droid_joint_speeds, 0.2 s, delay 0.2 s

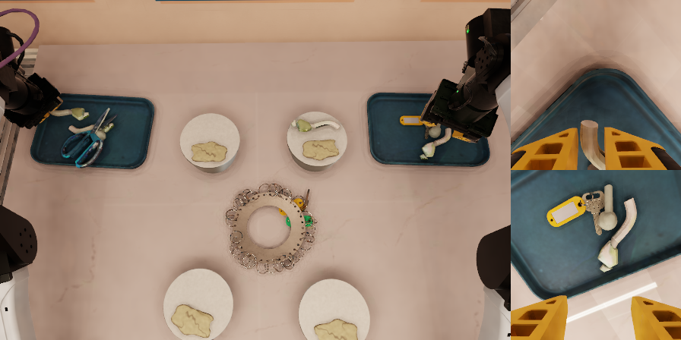R joints -4 140 141 -83 1 24, 500 -343 112, 14 -3 -99, -46 -89 -3, 40. L joints 12 158 156 -67 1 -33, 584 431 45, 35 7 -93, 67 -71 20, 13. Camera 149 -6 773, 37 1 -93, 0 -100 -1

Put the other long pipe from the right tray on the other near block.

[0.00, 0.00, 0.00, -0.02, 0.02, 0.01, 0.56, 0.00, 0.01, 0.05, -0.02, 0.00, -0.01, 1.00]
